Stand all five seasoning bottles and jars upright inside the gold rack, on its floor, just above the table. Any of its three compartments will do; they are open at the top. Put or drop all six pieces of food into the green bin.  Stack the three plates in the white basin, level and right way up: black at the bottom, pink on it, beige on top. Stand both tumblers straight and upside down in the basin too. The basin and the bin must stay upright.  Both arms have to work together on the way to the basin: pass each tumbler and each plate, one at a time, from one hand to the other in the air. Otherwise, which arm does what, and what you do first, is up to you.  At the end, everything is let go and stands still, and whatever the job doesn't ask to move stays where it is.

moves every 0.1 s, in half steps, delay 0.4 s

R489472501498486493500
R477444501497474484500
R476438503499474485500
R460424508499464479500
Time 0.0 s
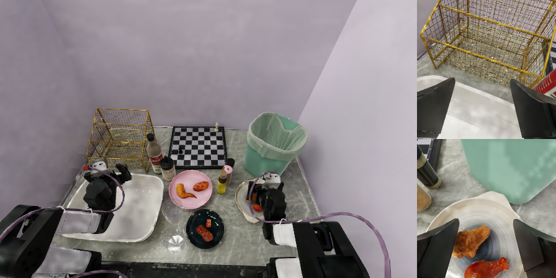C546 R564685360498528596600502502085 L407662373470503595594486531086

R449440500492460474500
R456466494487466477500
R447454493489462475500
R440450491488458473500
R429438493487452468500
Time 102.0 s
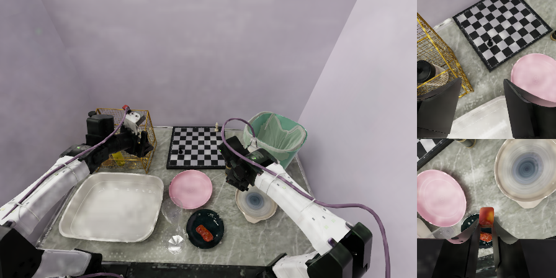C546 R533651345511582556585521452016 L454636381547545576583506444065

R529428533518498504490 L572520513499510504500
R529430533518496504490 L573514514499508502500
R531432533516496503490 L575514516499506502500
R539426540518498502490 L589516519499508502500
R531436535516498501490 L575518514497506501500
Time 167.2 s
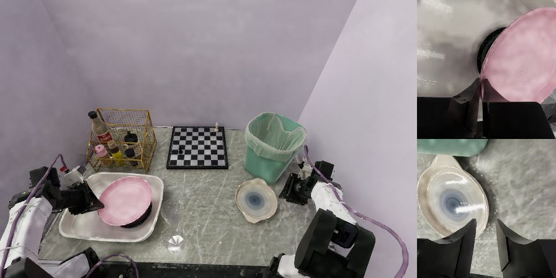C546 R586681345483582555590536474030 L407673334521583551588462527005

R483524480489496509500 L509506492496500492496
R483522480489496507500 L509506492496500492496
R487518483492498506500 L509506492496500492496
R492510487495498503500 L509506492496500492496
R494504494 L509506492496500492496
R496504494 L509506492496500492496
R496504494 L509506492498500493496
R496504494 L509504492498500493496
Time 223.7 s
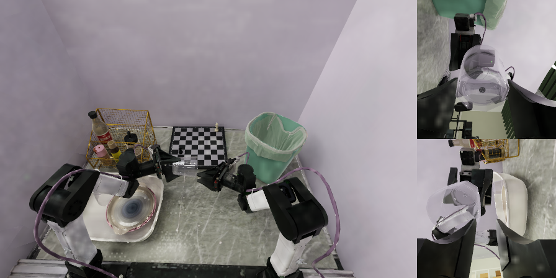C546 R498661357414506551500599487031 L481650368594500535494402517072

R504458508505498504500 L435502430512508554490
R504476514 L429526428503506556490
R503482516 L427532421499506554490
R505480518505502504500 L421530419499506554490
R505478518505502504500 L419526421501506555490
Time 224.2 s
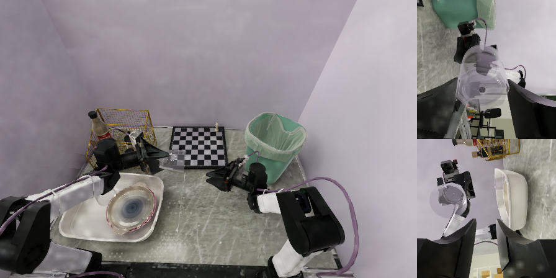C546 R505655355413506549500599487031 L470632361590512541518402490072

R505476518507502504500 L415526419501506555490
R505476518507502504500 L414530417499506554490
R504476520507504504500 L440530426494508538490
R504476520507504504500 L442530426493510535490
R504476520507504504500 L440528426492510537490
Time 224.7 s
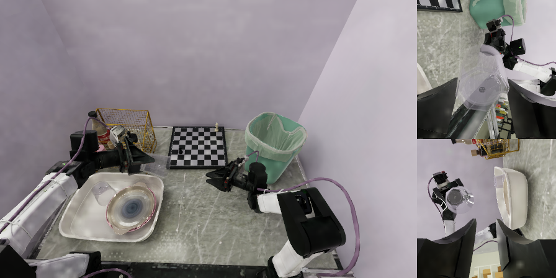C546 R505656354413507548500599485031 L455632354579538548551416482072

R506476521507504504500 L449520437493508529490
R506476521507504504500 L443516437494510532490
R506476521507504504500 L440520432493512534490
R506476521507504504500 L452516440491510527490
R504476520507504504500 L448520441491512529490
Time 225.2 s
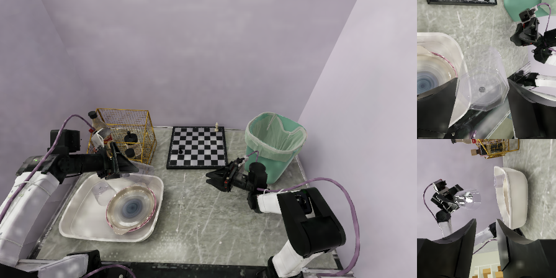C546 R505656354413507548500599485031 L441635348564557551573435481072

R503478518507502504500 L445524438489514532490
R504482514505502504500 L454522443489512526490
R503488511 L449526445489512528490
R503488511 L445530444486516529490
R503488511 L456524450488514523490
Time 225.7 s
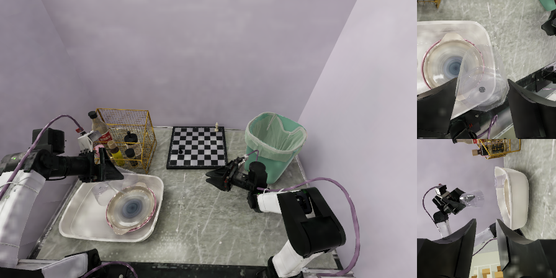C546 R504655355413506548500599487031 L428638342549570551587455479072

R503488509 L451528450487516527490
R503490509 L449534452486518529490
R503490509 L458532455484516522490
R503490509 L452538455486516525490
R503490509 L450544454485518527490
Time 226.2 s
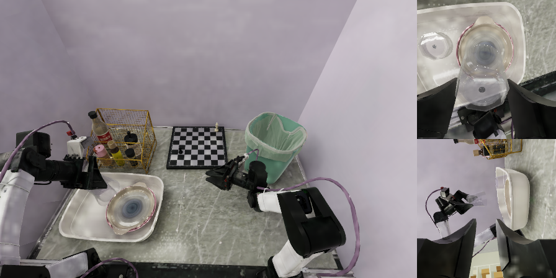C546 R504655355413506548500599487031 L415642337532581550594477476072

R503490509 L463542458485516520490
R503490509 L468552458486514512490
R503490509 L474552464488514504490
R502494507 L475554467489510501490
R501498504 L482548473492510498490
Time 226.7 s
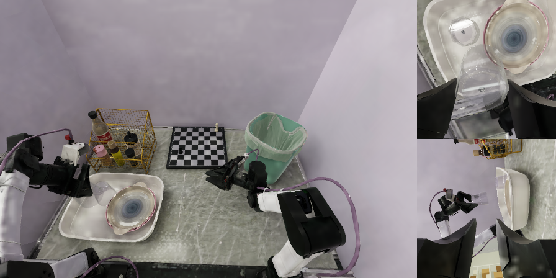C546 R505654355413506548500599487031 L401647333515588545596499471072

L493542477493510496490
R499504502 L502540480494510492490
R499504502 L512540483494508487490
R499504502 L518540483494506485490
R499504502 L520538483494504485490
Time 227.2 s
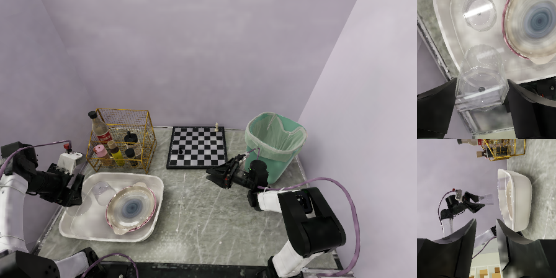C546 R505653356413504549499599490031 L393654329508591542594507468072

L522538484495504484490
L522536484495504484490
L522532484495502484490
L526526485495502484490
L528522484495502484490
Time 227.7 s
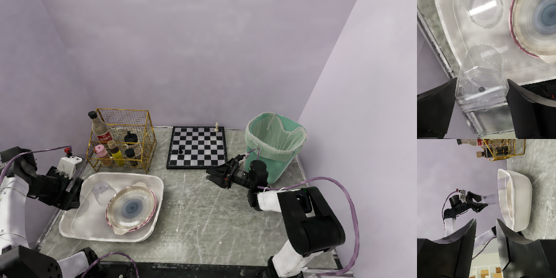C546 R505653357413504549498599489031 L390658329507591541594508466072

L529522482495502482490
L529522482494502481490
L532522481494502481490
L531520483494504481490
L531520483494504481490
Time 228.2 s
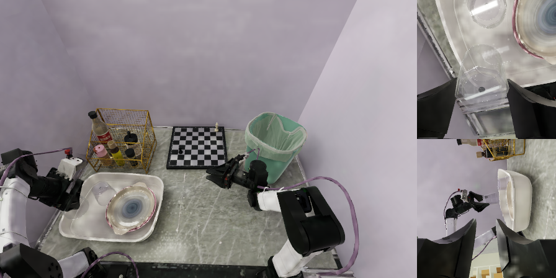C546 R505653357413504549498599488031 L389659329506591542594509466072

L533520482494504481490
L533520482494502481490
L533520482494502481490
L533520482494502481490
L533520482494502481490
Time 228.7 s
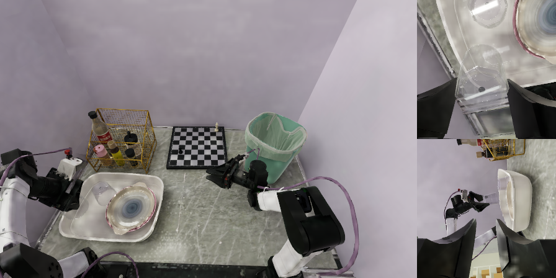C546 R505653357413504549498599488031 L389659329506591542593510466072

L533520482494502481490
L533520482494502481490
L531518483495502482490
L527510488497502484490
L520504492499502489490
L514500496501502492490
L514500496500502494490
L512500496500502494490
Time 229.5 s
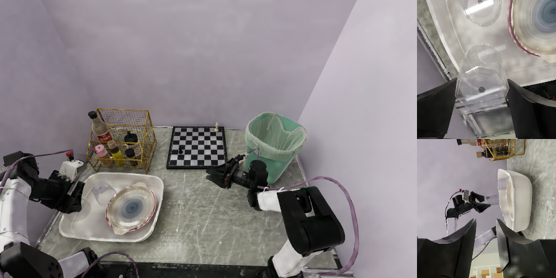C546 R505653357413504549498599488031 L391662327510591539594504465072

L512500496500502494490
L512500496500502494490
L512500496500502494490
L511500497
L511500497
L509500497
L508500496
L508500496
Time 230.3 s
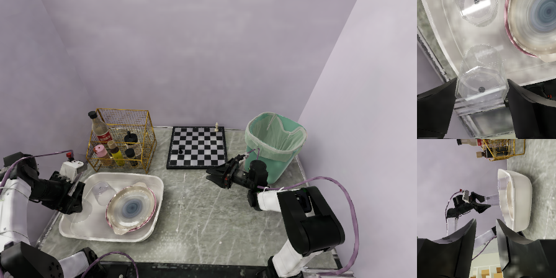C546 R505653357413504549498599488031 L392662327512591539594503465072

L507500498
L509524499
L509546499499498496490
L516570503
L515578511
L514574521506498502490
L512570527509498505490
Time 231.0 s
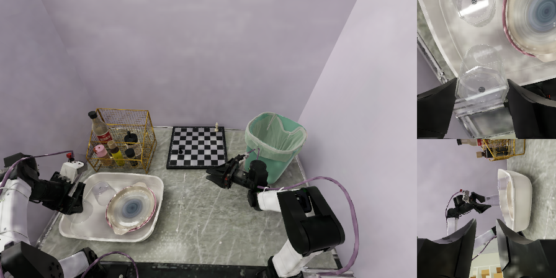C546 R505653357413504549498599488031 L393665326514592538594501465072

L508554528509498505490
L502542526509496505490
L496526524508496507490
L495520522506496506490
L497514516504498506490
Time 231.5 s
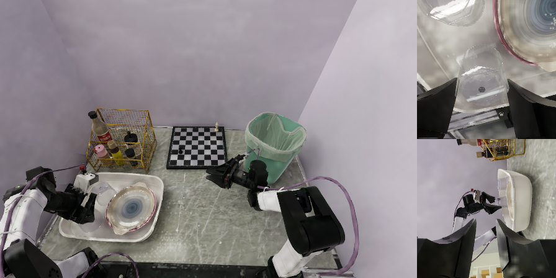C546 R505653357413504549498599488031 L398681325517592535593497465072

L497514510
L499516504
L500520500497498503490
L500520500497498503514
L500520500495500503514
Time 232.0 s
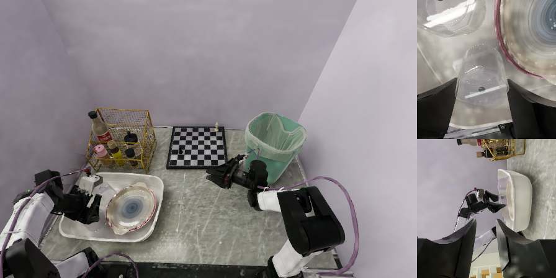C546 R505653357413504549498599488031 L398684327515591539594499466072

L500520500495500503514
L497512501
L495508503
L497508501
L498508499
